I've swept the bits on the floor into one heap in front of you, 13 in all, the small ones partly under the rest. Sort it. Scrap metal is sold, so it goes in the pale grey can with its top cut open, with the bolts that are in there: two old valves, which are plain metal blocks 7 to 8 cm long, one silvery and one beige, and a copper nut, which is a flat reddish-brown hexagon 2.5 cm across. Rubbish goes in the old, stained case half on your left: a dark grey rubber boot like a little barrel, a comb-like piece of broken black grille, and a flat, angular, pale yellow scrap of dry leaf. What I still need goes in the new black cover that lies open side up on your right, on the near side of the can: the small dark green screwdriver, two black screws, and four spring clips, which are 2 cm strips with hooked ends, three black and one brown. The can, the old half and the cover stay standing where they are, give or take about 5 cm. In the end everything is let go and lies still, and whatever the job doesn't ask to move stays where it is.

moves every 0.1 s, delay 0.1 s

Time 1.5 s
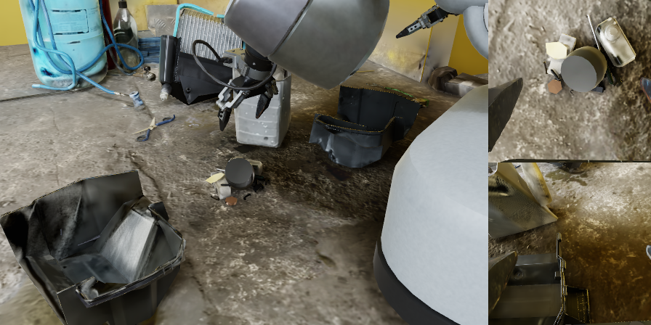C529 R600566534429559539549501587102e703480438 L498592446476592532575497566093e511518336

R515497514 Le483490502
R518496517 Le478486503
R512498511 L497499500
R509498508
R508498507 Le481487503
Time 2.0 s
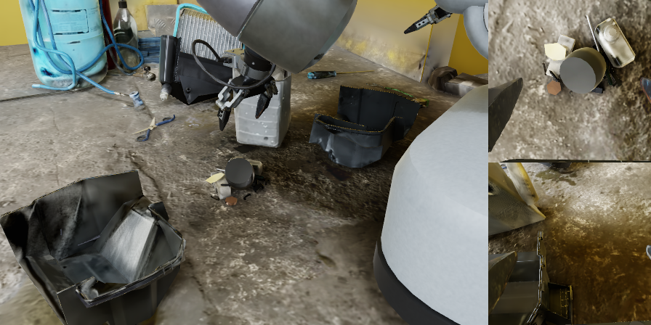C529 R605564539429559539549501587102e704478440 L498592447476592532576497565093e506515338

R509498508 Le475482504
R508499507 L497500499
R507499506
R506499506 L501501498e481486505
R506498506 Le478483506
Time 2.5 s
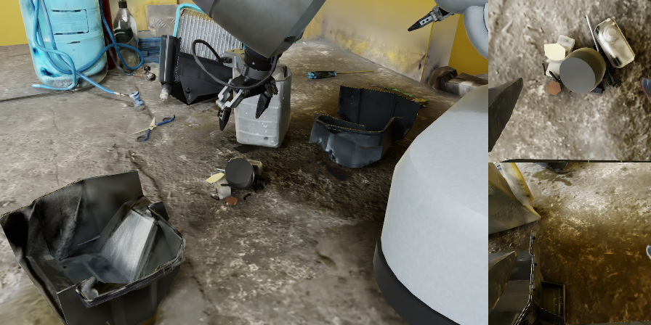C529 R608564542429559539549501587102e704477441 L498592447476592532575496566093e501512339

R505498505 L497499499
R504499503
R502500501
hold
hold
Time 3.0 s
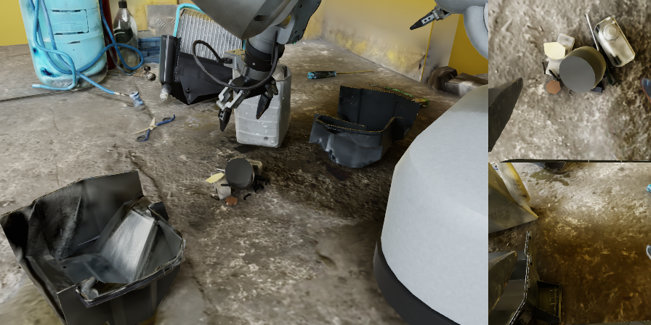C529 R610563543429559539549501587102e704477442 L498592447476592532575497566093e497509340

hold
hold
hold
hold
L500505502498508500495
L500511503497517500495
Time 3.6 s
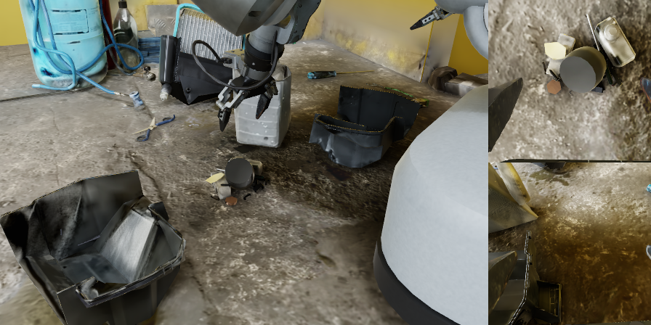C529 R610563543429559539549501587102e704477442 L499592447478592533578497562092e495507341

L496512501496519501500e478479508
L496512499496519500500e475476510
L496509501496520501500
L495510499496519501500
L497509500496519500500e472469521
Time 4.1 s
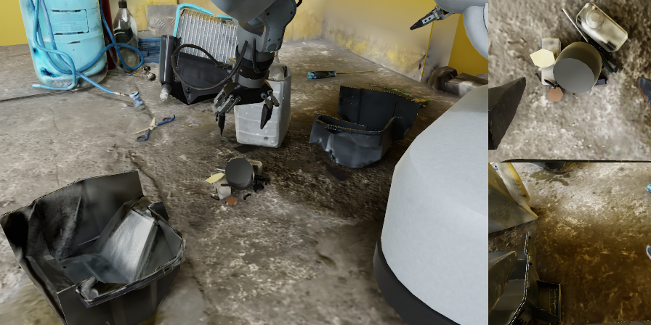C529 R610563543429559539549501587102e704477442 L498597448489594534594498534088e487499345

L494509499496519501500e469463527
L491508501496520502500
L494509500496520501500
L496509501496519500500e484475528
L495509500496519501500e485475531
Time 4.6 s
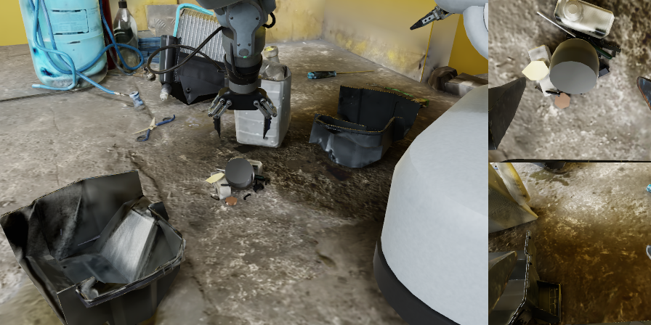C529 R610563543429559539549501587102e704477442 L497601449503596529600498496088e476485357

L493508502496518502500
L494508501497515501500
L495508501498512501500
L496508501498510501500e494482528
L498508502498510500500e494480532
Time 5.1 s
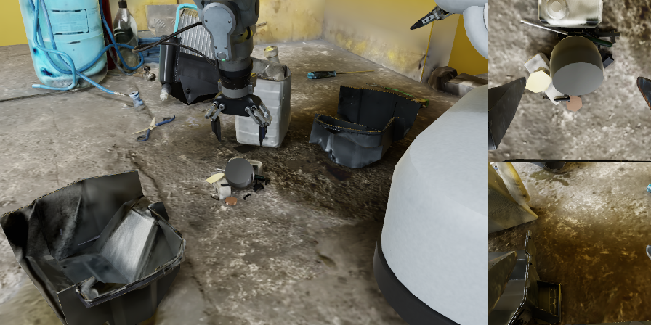C529 R610563543429559539549501587102e704477442 L496605451510597524596497471088e472477368

L494505501498508501500
L492504499498503502500
L497502500e499496506
hold
hold
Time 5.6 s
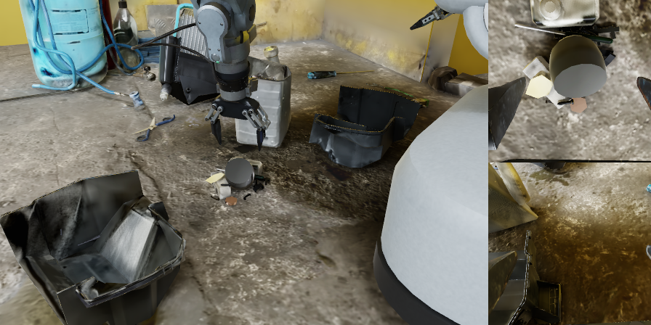C529 R610563543429559539549501587102e704477442 L495606451511597521594497465088e471473377

hold
hold
L499510500498502508500
L499521500496503515500
L507526499494505517500
L506524497494504516500e514513545
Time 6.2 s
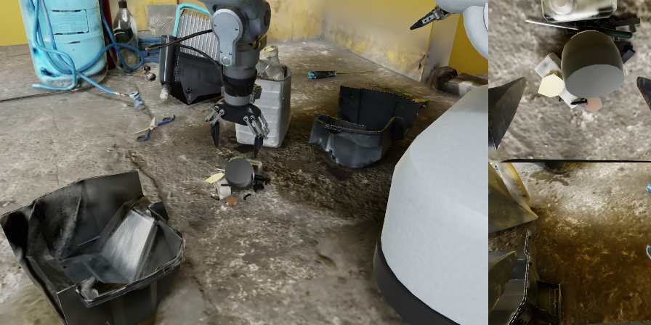C529 R610563543429559539549501587102e704477442 L494612452493598517591513461088e473476383

L504515498496502510500e509499539
L499512497498502505500
L493511498499501503500
L498512498e506499518
L501511498499500501500e506496522
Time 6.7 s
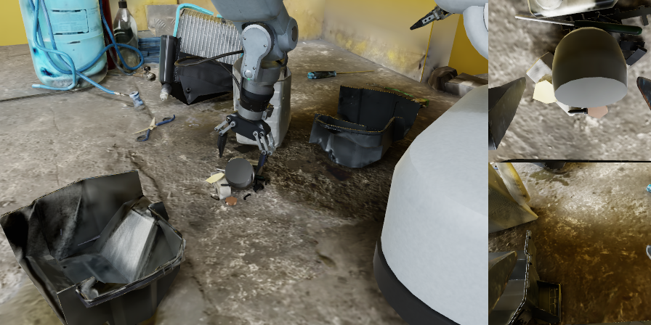C529 R610563543429559539549501587102e704477442 L496619452485598513589520459088e477479395

L497508499
L495507499499500503500
L498508498e506497517
L502508497e506495519
L497504499
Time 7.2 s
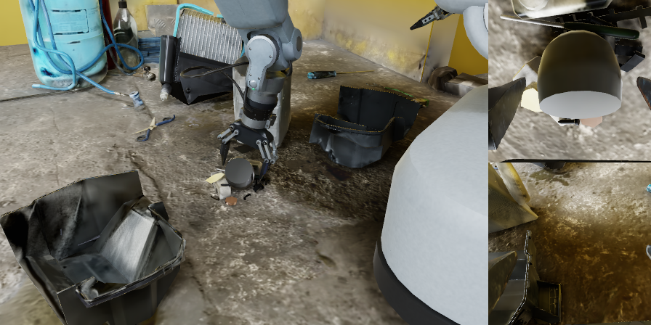C529 R610563543429559539549501587102e704477442 L497622452483598512588521458088e479479402

L494502499
L498501500
Le502496507
Le502496507
L498500499
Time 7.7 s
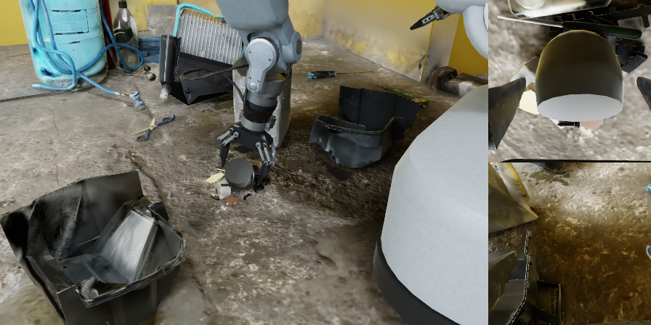C529 R610563543429559539549501587102e704477442 L496623452482598512588521458088e480478405

L497500499
hold
hold
hold
L500500500500500500460
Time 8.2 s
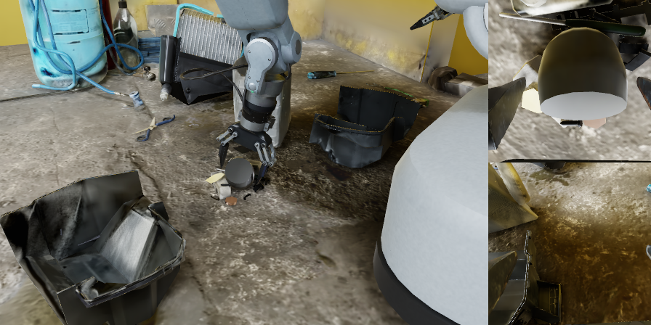C529 R610563543429559539549501587102e704477442 L495623451481598512588522458088e480477406

L501500500500501500460
L501500500500501500460
L501500500500500500460
L501500500500500500460
L501500500500500500460
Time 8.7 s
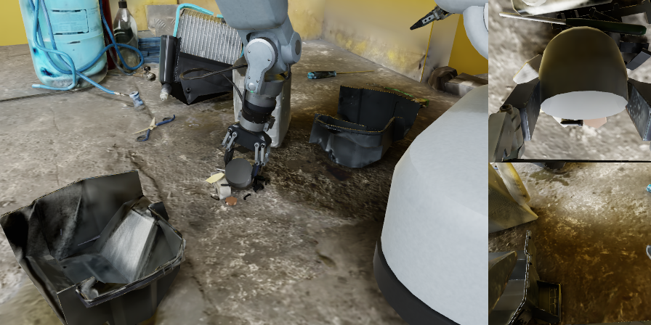C529 R610563543429559539549501587102e704477442 L495623451481598512588522458058e480477406

L501500500500500500460
hold
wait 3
L500486500
L499472499
L491456493502497500490
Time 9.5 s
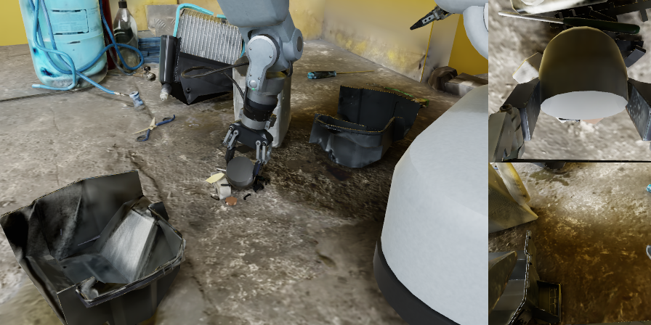C529 R610563543429559539549501587102e704477442 L495618451482598512588522458058e478472403

L485449485503495500490e481452481
L479451474504489499490e480451471
L474455471506485499490
L474468468506484500490
L481476474506486499490
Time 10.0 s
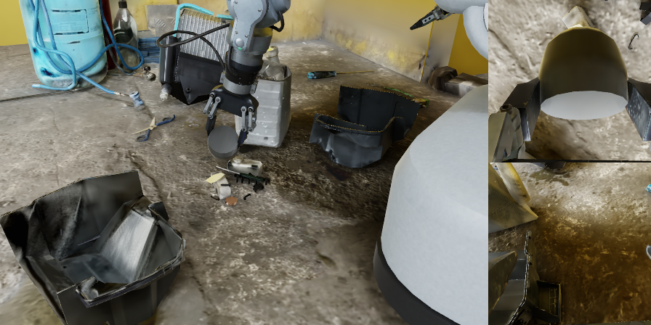C529 R610563543429559539549501587102e704477442 L484597439479596516595524479058e470455389

L484481476506486498490e494479470
L478482476506485499490e496479469
L476484474506485500490
L476486472506483500490
L478488473506483499490
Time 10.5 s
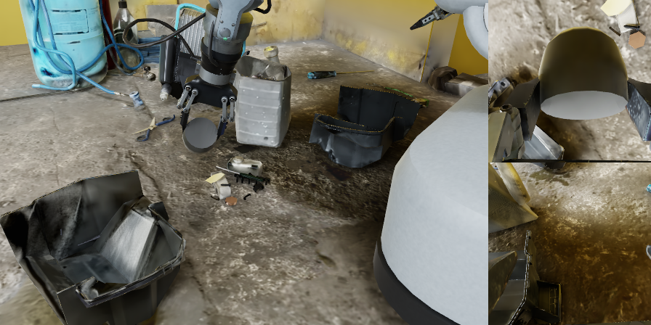C529 R610563543429559539549501587102e704477442 L475589426476595521597523508058e467448369

L478489475506484499490
L476491474506484499490
L475492473507483499490e508501452
L475494473507483500490e510503452
L475496474506484500490
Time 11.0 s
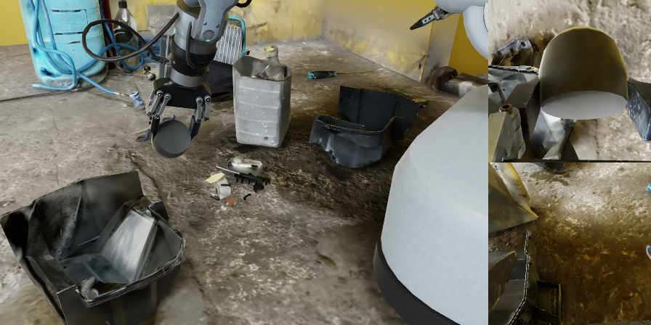C529 R610563543429559539549501587102e704477442 L464585413471593523591519538058e470446348

L476499476506485499490
L473500475506485499490
L471502474506485500490
L471505474505486500490e512507472
L472510473504488500490e510509478
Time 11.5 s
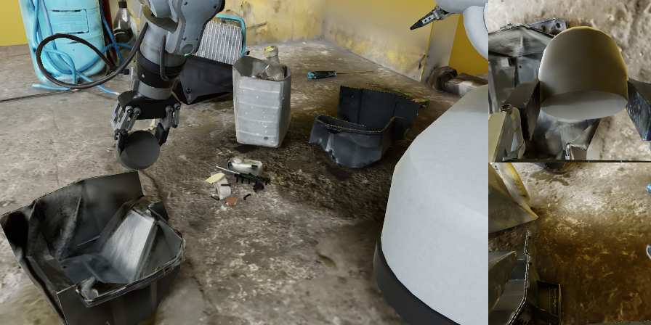C529 R610563543429559539549501587102e704477442 L453586401466591525579513561058e475448333

L472513475504489500490
L473517477503490500490
L473520478502492500490
L475525482501496500490
L476527485
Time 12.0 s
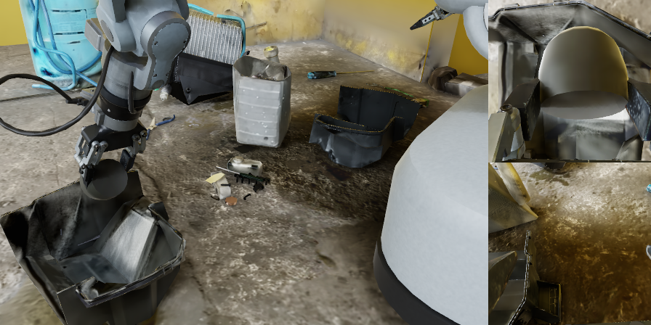C529 R610563543429559539549501587102e704477442 L441595392464590525569508572058e476453330

L479530488e495519513
L481532489e496522514
L485532494
L488529496
L491522498
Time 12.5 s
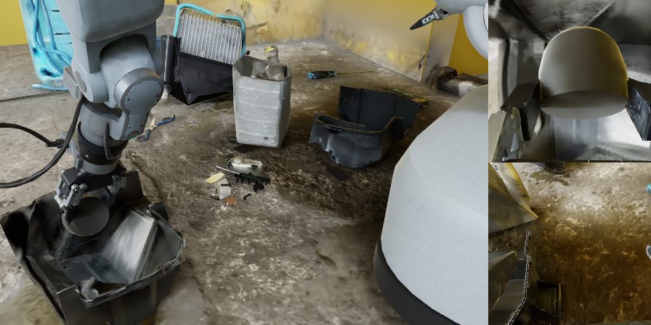C529 R610563543429559539549501587102e704477442 L434610389464590525569508572058e473461338

L494518497
L496515498
L497513499
L497511499
L497509499
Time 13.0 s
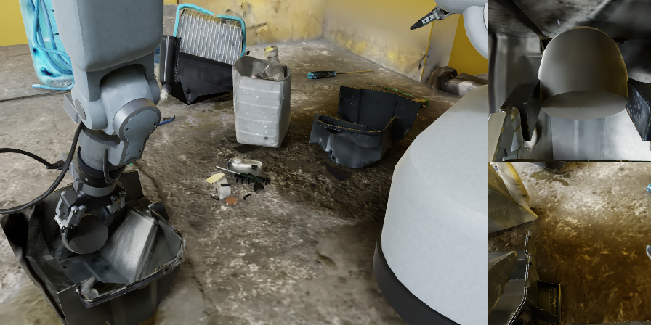C529 R610563543429559539549501587102e704477442 L433617389464590524569508572058e473467343

L498508499
L498506499
L498506500e502507499
L498507500e502508499
L498505499
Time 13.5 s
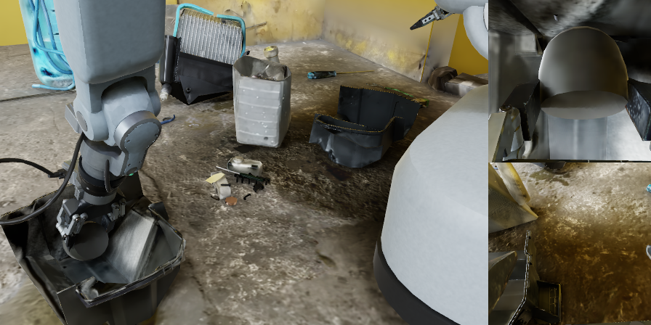C529 R610563543429559539549501587102e704477442 L433621389463590525569508572058e473470344

L498502498
L498500499
hold
hold
L499499500500500500519
L499499500500500500519
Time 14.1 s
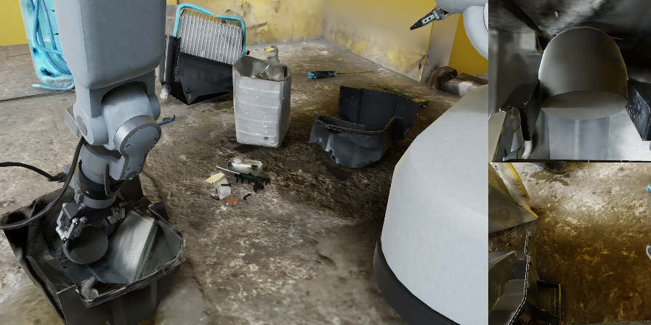C529 R610563543429559539549501587102e704477442 L433622388463590524569509572058e473471344

L500500500500500500517
L500500500500500500506
hold
hold
hold
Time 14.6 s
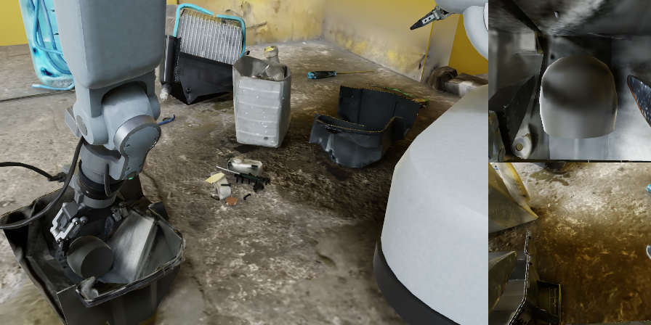C529 R610563543429559539549501587102e704477442 L433622388463590524569509572075e473469343

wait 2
L500485500
L500471500
L508455500
L519449500
L533453511501498499500e514476461
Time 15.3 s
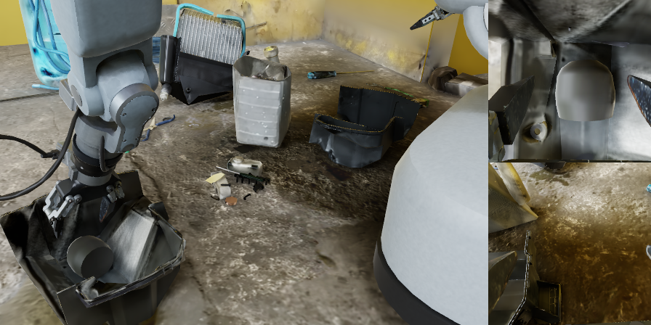C529 R610563543429559539549501587102e704477442 L434606387463590523569510572075e474462336

L541459523502496498500e513486471
L540472533503495496500
L532482532502494496500
L527490530501493497500
L526493531501493497500
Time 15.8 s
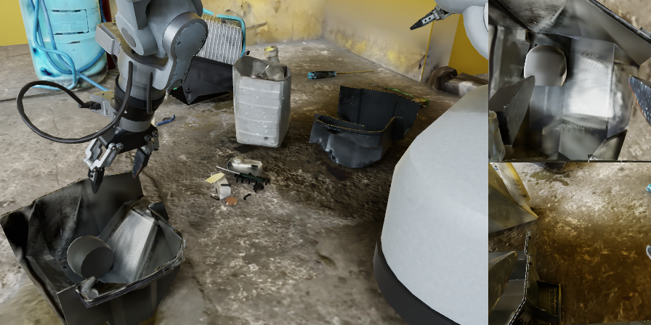C529 R610563543429559539549501587102e704477442 L449594396464591520561507579075e477457328

L526496532501492496500
L526499531501491496500e493515519
L525501532501491496500e494518520
L525504531501490495500
L523505532501490495500
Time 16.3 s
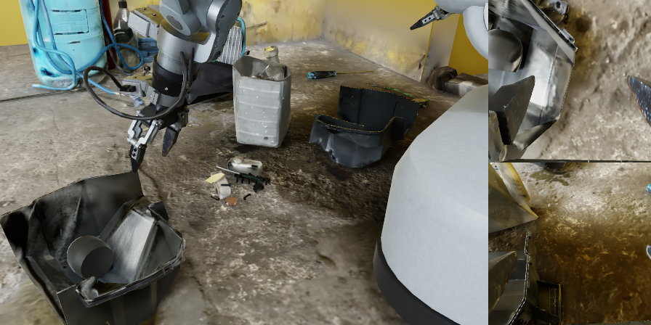C529 R610563543429559539549501587102e704477442 L462593413467593515546502589075e473463340

L520505530500490496500
L519507529500489496500
L520508530500489496500
L519510530500490497500e501524526
L518510530500491497500e503525525
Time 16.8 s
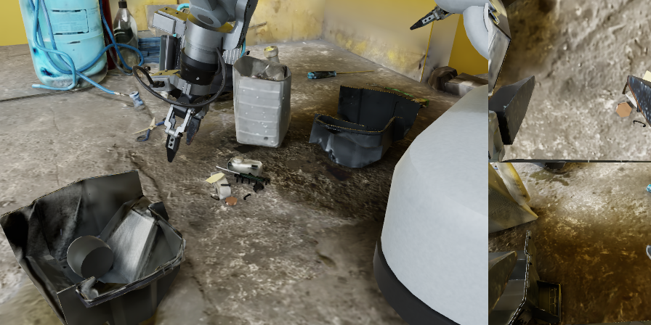C529 R610563543429559539549501587102e704477442 L472596428471595509529500596075e471471355

L519512529501491496500
L517512530501491496500
L516513526500492497500
L513513523500494498500
L510511516499495499500
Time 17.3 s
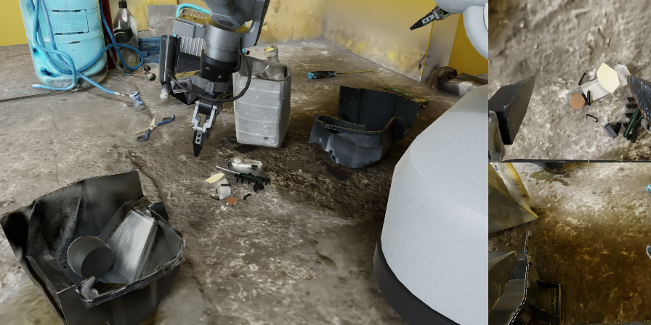C529 R610563543429559539549501587102e704477442 L481601443476597507516497599075e473481367

L507510512499497499500e507516511
L507509511e507515507
L507509508500498499500
L506507507
L504506505
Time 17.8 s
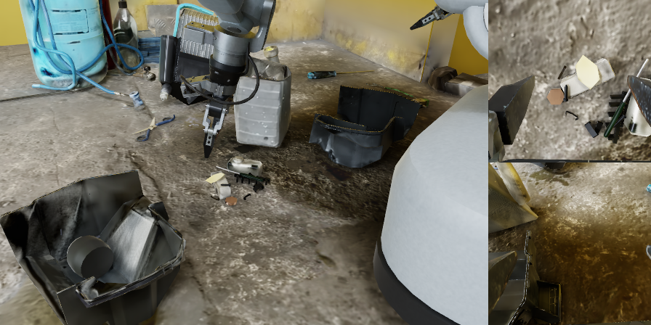C529 R610563543429559539549501587102e704477442 L484605448476597505512497599075e475486372

L504506504
L505506504
L504506504
L503506503
L502504501
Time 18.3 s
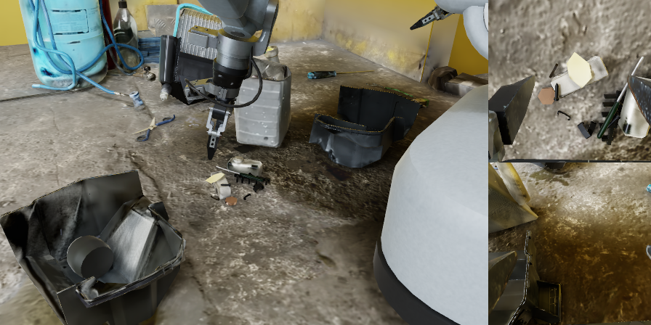C529 R610563543429559539549501587102e704477442 L485607450476597505512498599075e477489375

L502503499e502505498
L502502499e502504497
L502501499
hold
hold
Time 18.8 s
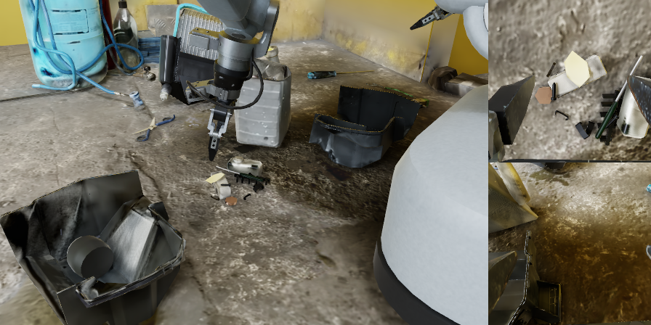C529 R610563543429559539549501587102e704477442 L485608451476597505512497599075e477489374

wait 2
L500506499502506496472
L500511499505513492472
L497511496505516492480
L498510496505516492494
L499508499505516492500
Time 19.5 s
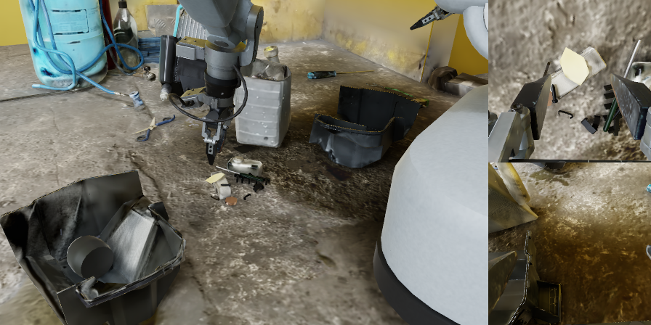C529 R610563543429559539549501587102e704477442 L486612450492598516532487594049e476488369

L495507498505516493500
L496507498505517492500
L496508497505516492500e500500495
L494509498505516493500e500501499
L496510498505516492500
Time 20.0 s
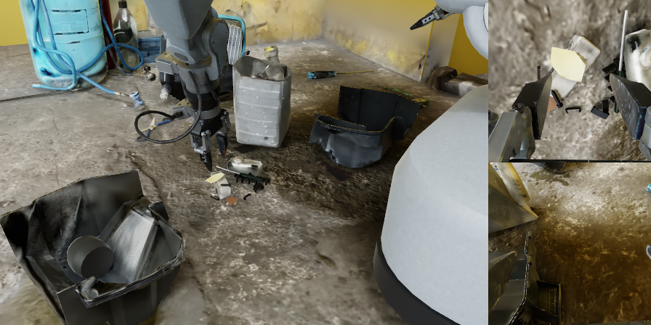C529 R610563543429559539549501587102e704477442 L485615450513596526556471578048e475486367

L496513498503510495500
L494513498501504498500
L499511499501503499500
L501510498e499496514
L501509499500502499500e498495516
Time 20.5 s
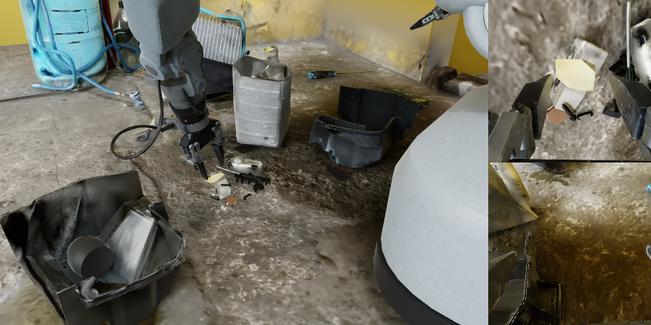C529 R610563543429559539549501587102e704477442 L484620449522594528562465570048e476487370

L499508500500503499500
L497508500500503500500
L498507499
L502504499
L502502499e498496506
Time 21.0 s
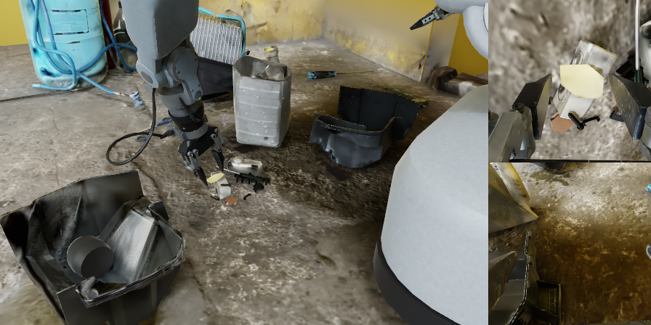C529 R610563543429559539549501587102e704477442 L483623449523593527564464568048e476487374

L502501499e498495506
hold
L499499502
L500499502
hold
